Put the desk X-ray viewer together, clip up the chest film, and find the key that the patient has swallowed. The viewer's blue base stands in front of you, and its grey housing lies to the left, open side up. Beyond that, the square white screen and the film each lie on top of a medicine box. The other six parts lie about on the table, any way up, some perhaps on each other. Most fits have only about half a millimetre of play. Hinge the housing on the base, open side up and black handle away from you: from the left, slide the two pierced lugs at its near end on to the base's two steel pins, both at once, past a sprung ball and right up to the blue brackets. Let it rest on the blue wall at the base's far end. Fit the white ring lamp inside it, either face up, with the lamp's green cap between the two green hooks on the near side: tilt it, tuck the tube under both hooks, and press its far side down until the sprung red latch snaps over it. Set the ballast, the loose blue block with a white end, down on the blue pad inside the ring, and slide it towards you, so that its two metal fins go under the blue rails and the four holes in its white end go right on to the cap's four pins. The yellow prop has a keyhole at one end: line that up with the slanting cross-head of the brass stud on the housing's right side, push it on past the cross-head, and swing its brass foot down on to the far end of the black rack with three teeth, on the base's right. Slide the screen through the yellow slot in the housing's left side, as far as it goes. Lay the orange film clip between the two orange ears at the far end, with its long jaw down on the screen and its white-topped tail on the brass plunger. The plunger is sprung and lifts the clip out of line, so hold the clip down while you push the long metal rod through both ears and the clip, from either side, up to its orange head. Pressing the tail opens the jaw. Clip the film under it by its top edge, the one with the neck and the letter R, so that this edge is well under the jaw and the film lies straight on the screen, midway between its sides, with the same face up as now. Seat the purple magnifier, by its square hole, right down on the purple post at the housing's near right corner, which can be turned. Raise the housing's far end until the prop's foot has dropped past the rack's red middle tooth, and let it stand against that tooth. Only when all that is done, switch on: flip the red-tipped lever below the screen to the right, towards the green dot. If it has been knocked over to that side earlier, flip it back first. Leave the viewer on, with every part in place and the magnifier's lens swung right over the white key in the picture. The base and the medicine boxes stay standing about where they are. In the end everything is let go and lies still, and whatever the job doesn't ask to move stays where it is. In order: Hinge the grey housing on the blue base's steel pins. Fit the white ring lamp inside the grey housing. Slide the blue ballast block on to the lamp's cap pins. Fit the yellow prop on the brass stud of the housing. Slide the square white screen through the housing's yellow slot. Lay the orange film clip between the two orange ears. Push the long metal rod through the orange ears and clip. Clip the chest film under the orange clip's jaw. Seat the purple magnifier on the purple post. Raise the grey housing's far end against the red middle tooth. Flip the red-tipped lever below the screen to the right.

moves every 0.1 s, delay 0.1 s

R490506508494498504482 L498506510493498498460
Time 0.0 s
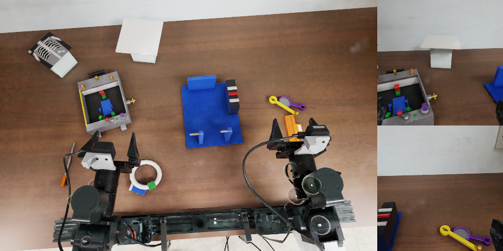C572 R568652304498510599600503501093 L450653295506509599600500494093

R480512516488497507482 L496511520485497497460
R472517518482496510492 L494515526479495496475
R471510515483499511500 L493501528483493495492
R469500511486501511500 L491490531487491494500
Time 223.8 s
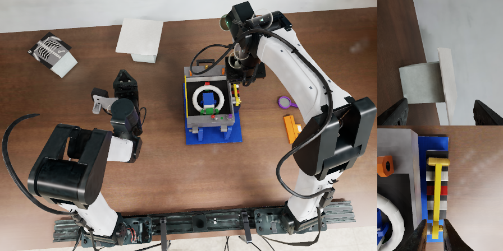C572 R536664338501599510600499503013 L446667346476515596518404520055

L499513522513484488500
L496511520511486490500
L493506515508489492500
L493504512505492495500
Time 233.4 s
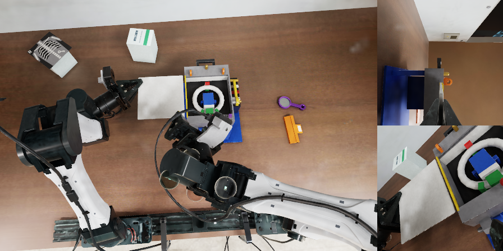C572 R500650302485547587573565478093 L461670343582499558500400499003

hold
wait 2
L501498499
L502497498500499501498
L502497498
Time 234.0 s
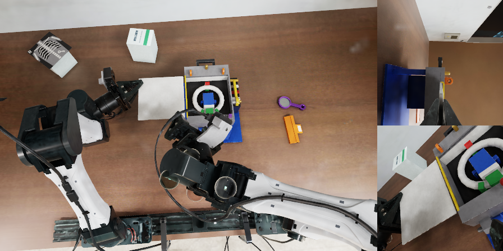C572 R500650302485547587573565478093 L462671342582499558500400500003

L501494500
L500491502503500502498
L499490502503500502498
L499489501505500502497
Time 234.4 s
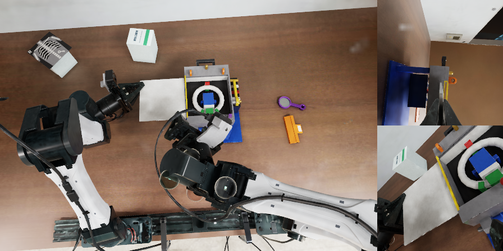C572 R500650302484547587573565478093 L462673342581501558499400504003

L499487502506500502497
L500490501504500502497
L500494501
L500497501
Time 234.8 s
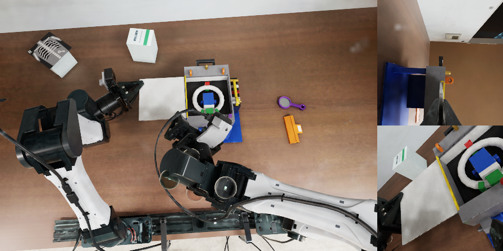C572 R500650302484547587573565478093 L462671342581501558500400501003

hold
hold
hold
hold
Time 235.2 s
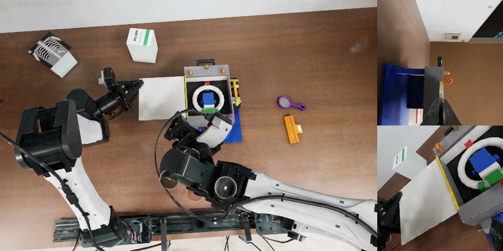C572 R500650302484547587573565478093 L462670342581501558501400500003

hold
L503500500
L505500500
L505500500
L503500500
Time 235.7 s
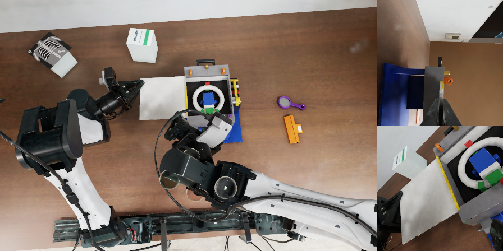C572 R500650302484547587573565478093 L463670342581501558501400500003

L502500500
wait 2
L502500499
L503499499
L502499499
L502500498
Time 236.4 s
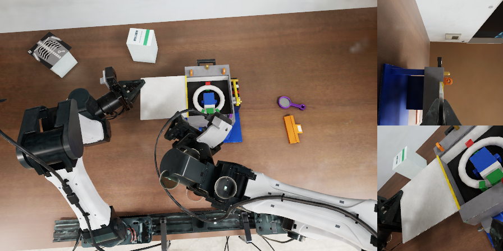C572 R500650302484547587573565478093 L464670342581501558501400500003

L501500498
L501500498
L501500498
L501500498
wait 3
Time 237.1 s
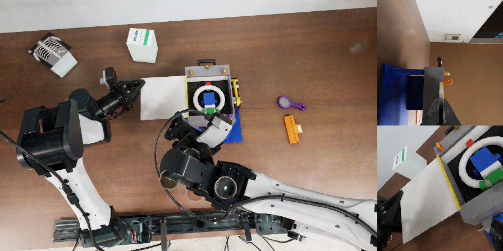C572 R500650302484547587573565478093 L464670342581501559501400500003

hold
L502500499
L502500499
L502500499
hold
hold
hold
hold
L501501500
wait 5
L499500500
L500498501500501499497
L500498501
hold
hold
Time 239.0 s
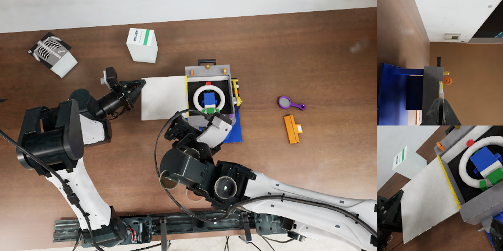C572 R500650302484547587573565478093 L464669342581501559501400500003

hold
L501500502
L502501502
L502502502
L501502502
L501502502
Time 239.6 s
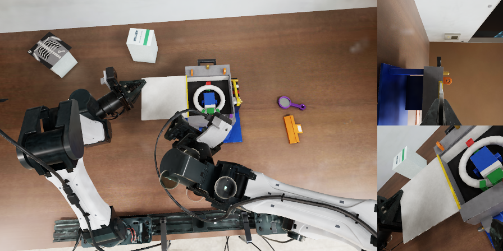C572 R500650302484547587573565478093 L464669342581500559501400499003

L502502502
L501502502
L501501502
L501501502
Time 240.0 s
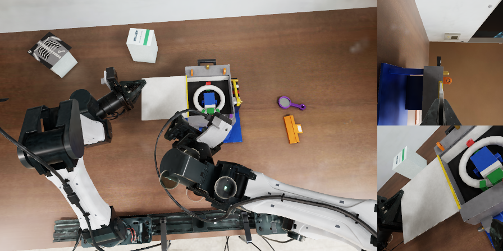C572 R500650302484547587573565478093 L465669342581500558500400500003

L499501502
L498501502
L498500501
L498500501
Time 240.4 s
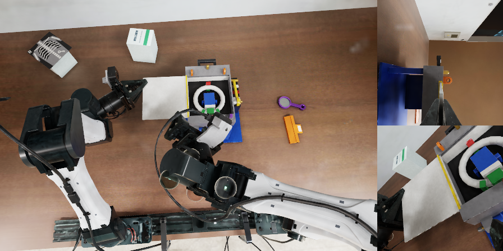C572 R500650302484547587573565478093 L465670342582500557500400500003

L498500501
L498500501
L498500501
L498500501
L498500501
L498500501
hold
L508500501
L518500501
L526500502
L531500501
L529500501
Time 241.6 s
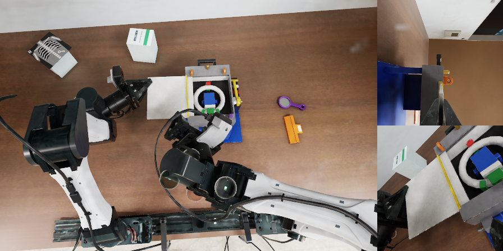C572 R500650302484547587573565478093 L470670343582500557500400500003

L528500501
L530501500
L534500500
L526500499
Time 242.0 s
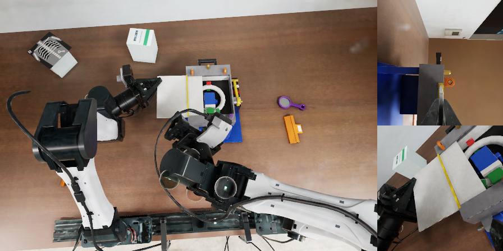C572 R500650302484547587573565478093 L478670344582500557500400500003

L525500498
L523500498
L524500498
L518500498
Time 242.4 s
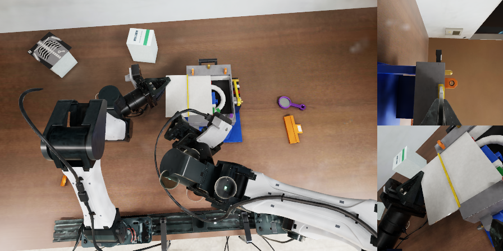C572 R500650302484547587573565478093 L483670344582500557500400500003

L516500498
L514500498
L514500498
L514500498
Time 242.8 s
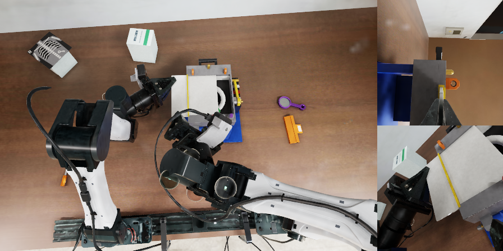C572 R500650302484547587573565478093 L488670344582501558500400501003

L513499499
L513499499
L510499499
L508499499
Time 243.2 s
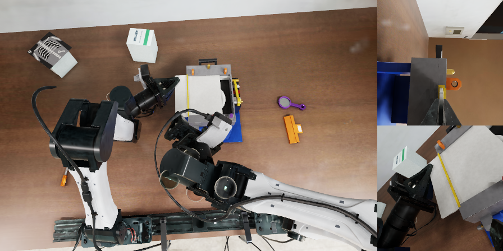C572 R500650302484547587573565478093 L491670344581501558500400501003

L506499499
L506499499
L505499499
L505499499
L504500499
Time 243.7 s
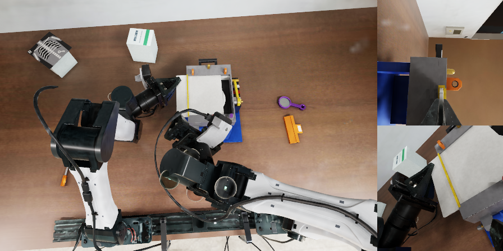C572 R500650302484547587573565478093 L492670344581501558500400501003

L503499499
hold
hold
hold
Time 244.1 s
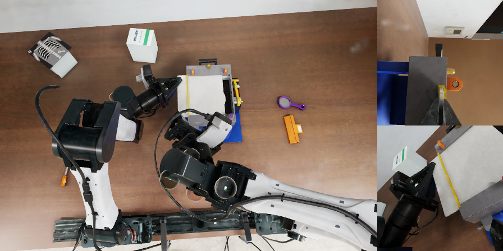C572 R500650302484547587573565478093 L493670344581501558501400501003

hold
R515498501497499497500 L500500500501500500533
R530497502493497494500 L500500501501501500533
R540494503491496494500 L499502502501501501520
R542488504491495496500 L497505502
R540491502490494495500 L497507500
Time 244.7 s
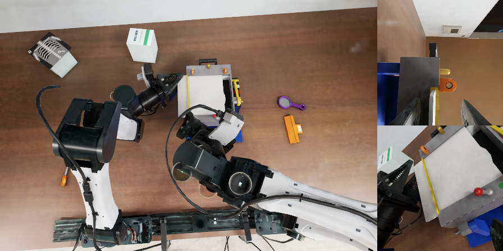C572 R510650302487554583578557474093 L493668345582499558499400499035

R539495501490493493500 L497508499
R538496501490492493500 L489506495
R538495501489491493500 L481503490
R537495500490491494500 L477501485500501502500
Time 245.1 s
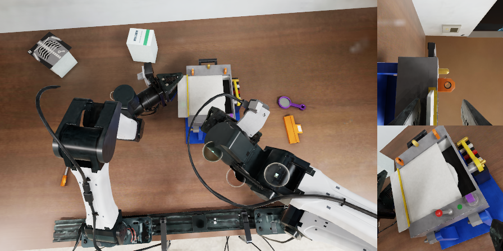C572 R525649304491565576583548470093 L494668345582499557499400499035

R535492500490490494500 L471501485
R534488501491490495500 L471496486503500502500
R533485502492490496500 L474493486504500502500
R531481503493489496500 L478492487502501504500
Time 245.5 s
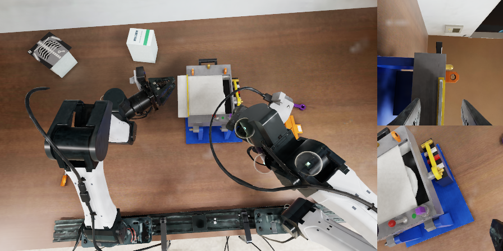C572 R541651304496576565587534466093 L486670342582500557499400502035

R532480503493488496500 L482491489501501507500
R531480504494488496500 L484489490502501508500
R531482504494488496500 L488484491505502512500
R532484504493487495500 L491483491504503515500
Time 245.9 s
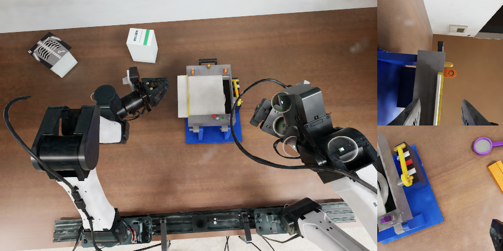C572 R555648304499583555591524465093 L482669340583507555503400508035

R532486505493487495500 L494477493507503517500
R533485506494487494500 L495468497512504518500
R534484507494487494500 L495466501514504519500
R534484507494488494500 L495468502514503519500
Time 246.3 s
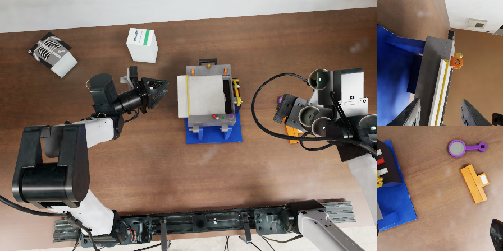C572 R569647305502590544594514468093 L482666337584523549517403518035

R535485507494488494500 L495471503514503520500
R537486507494488493500 L494474503512502521500
R538486507495489493500 L496476503512503521500
R524487506498491495500 L497476502512504523500
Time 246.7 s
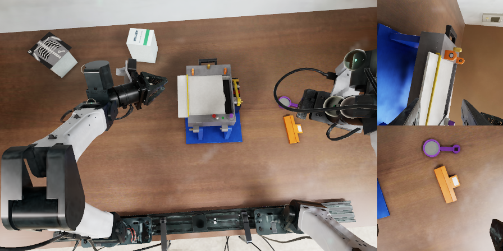C572 R581645306506594535596504472093 L481661336582535546530406518035

R510489505501493498500 L497478501510505526500
R501490503502495500500 L497481501509505528500
R500490503503497501500 L496483503510506529500
R500490503503498501500 L495490502509506529465
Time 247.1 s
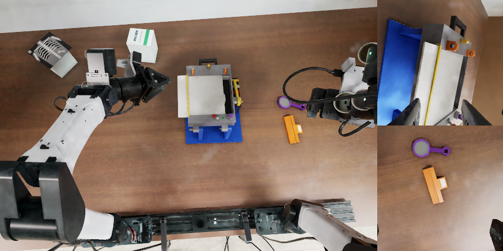C572 R586644307508595531598499479093 L483657333574555539553417517035

R500491503503499501500 L494496502508506529465
R500492502 L493504501507505529489
R499496501 L492510501505505529500
R500497501 L491518500502505529500
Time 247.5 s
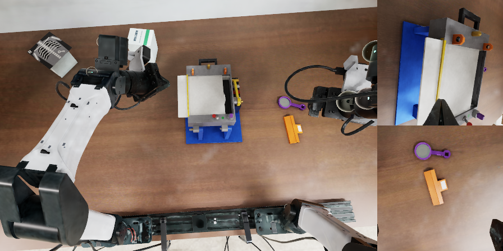C572 R587642307507594533598500480093 L485656331560572535573433511000

L491523501501505529500
L490531501500505530500
L489533500499504529500
L488524501500503523500
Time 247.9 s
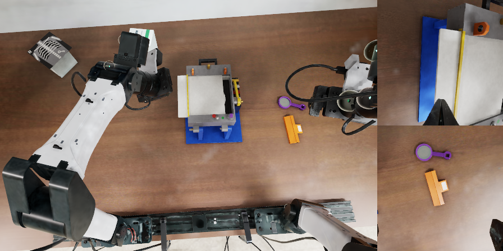C572 R586642308507594534598500480093 L486660330545584531587451508000

L489520502501502520500
L490517503501502517500
L493517501500503516500
L492515501499503513500
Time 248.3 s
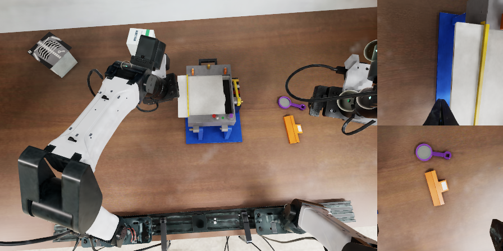C572 R586642308507594534598500480093 L486667329530591529594467506000

L493512501500502511500
L495509502500501508500
L498509502500501507500
L499510502500501506500
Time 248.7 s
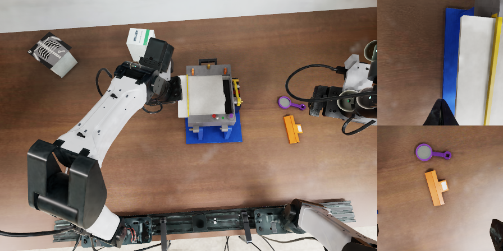C572 R586642308507594534598500480093 L487671329523594527597475504000

L499510502500501506500
L498508502500500505500
L496506503501500505500
L494504504501500504500
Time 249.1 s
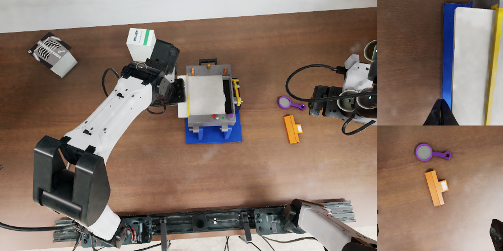C572 R586642308507594534598500480093 L488672328521594526597478503000

L494503504501499504500
L494503503500499503500
L494503503500500503500
L495503502
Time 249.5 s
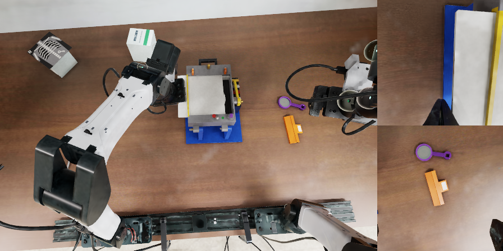C572 R586642308507594534598500480093 L488673329520594527598479503000

L496502501
L496501501
L498500500
L499501500
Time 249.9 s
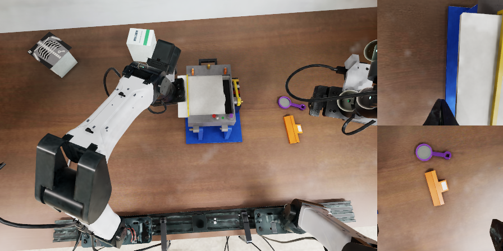C572 R586642308507594534598500480093 L487673329518595527598480503000

hold
L506501499
L513500499
L511500500
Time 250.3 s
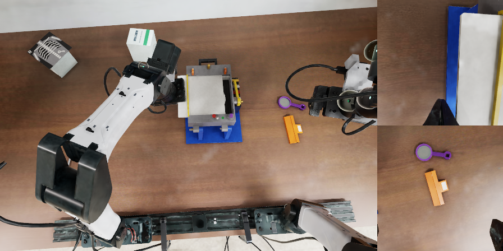C572 R586642308507594534598500480093 L488673329518595527598481503000

L514500499
L513500499
L514500499
L511500499
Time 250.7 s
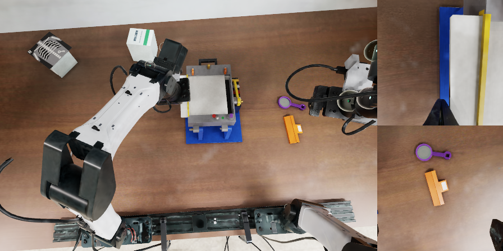C572 R586642308507594534598500480093 L491673330517595527598482501000

L510501499500497499500
L510501499500497499500
L512501499
L513500500
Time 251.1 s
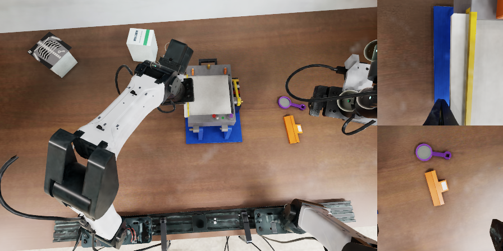C572 R586642308507594534598500480093 L493673330517595527598482501000

L511500500
L507500500
L505500499
L505500498
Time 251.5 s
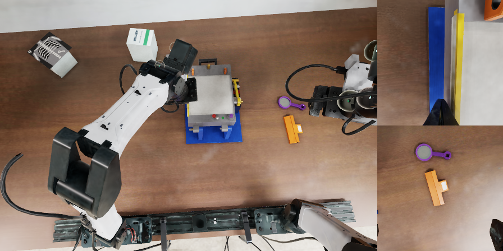C572 R586642308507594534598500480093 L495674330517595527598482502000

L505500498
L505500498
L505500498
L505500498
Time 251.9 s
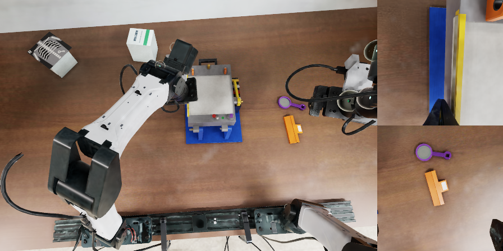C572 R586642308507594534598500480093 L495674330516595528598482503000

L505500498
L505500499
L504500499
L504500499
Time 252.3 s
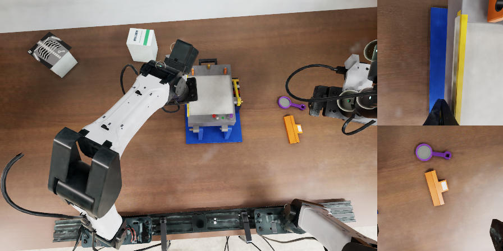C572 R586642308507594534598500480093 L495674330515595528598483504000

L504500499
L504500499
L504500499
L504500499
L504500499
L504500499
L504500499
L504500499
R500505500499505502481 L497487498501501498500
R501509501498510504481 L490473497502502497500
R501514501497514505491 L484460496503502496500
R501518501496517506500 L471461492504500499500
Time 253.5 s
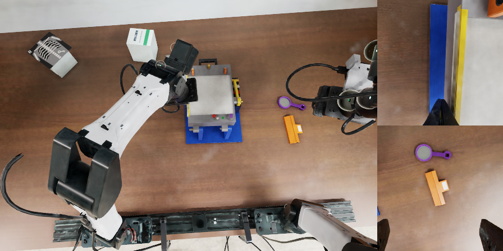C572 R586642308507594534597502476075 L495673329516595526598482504000

R502523501495518506500 L459465491506497502500
R502525500493518506500 L448475488505494506500
R502527499493519506500 L439486483502491509500
R502527499493519506500 L436490481501490510500
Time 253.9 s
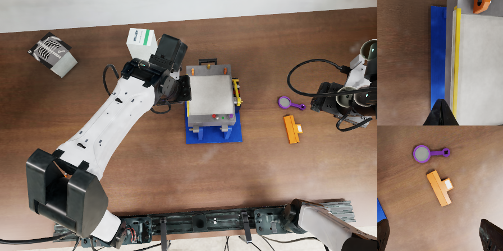C572 R587644309506595532593506463075 L492663326521593529597477503000

R502527498493518505500 L438489483502491509500
R502526498493518505500 L437486482503491510500
R503526498493518504500 L435486481503491511500
R503526498493519504500 L434487479503491512500
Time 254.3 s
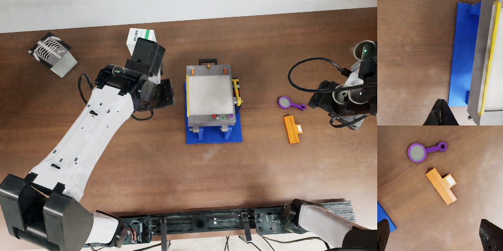C572 R587649309506596527584510447075 L479659320517594529597479510000

R502523497494514503500 L446492484502493511500
R502523497494514502500 L446493483502493512500
R502524497494515502500 L443494480501492512500
R503526497493517503500 L435491476500491513500
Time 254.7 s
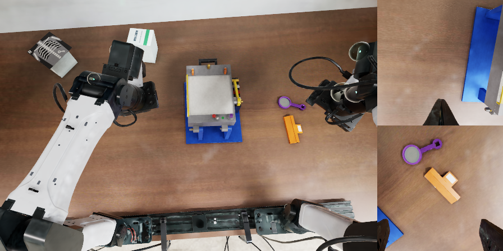C572 R588653310506597524575512435075 L469655317514594532597481515000

R502523496493514502500 L446492481501493512500
R502523497493514502500 L447493480501493512500
R502523497494515502500 L445494476500493512500
R503526497493517502500 L437492473499491512500
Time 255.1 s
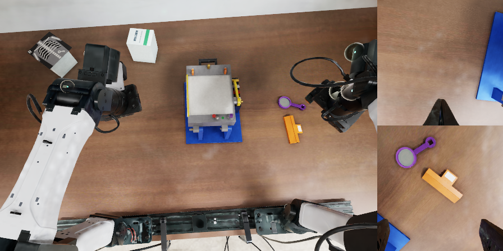C572 R588656310506598521567512426075 L460652313510594534597483519000

R502523495494513501500 L449494478500493511500
R502523495494514501500 L450494477499494512500
R502523495493515501500 L448494474498493512500
R502526496493517501500 L441492471498492512500
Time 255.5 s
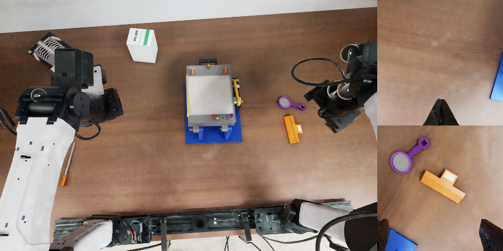C572 R588659311506598518556512418075 L449648309505594535596486525000

R502523495493513501500 L452493476499494511500
R502522495493513501500 L453492476498494511500
R502523495493515500500 L450490473498494511500
R502526495493517500500 L444486471498492512500
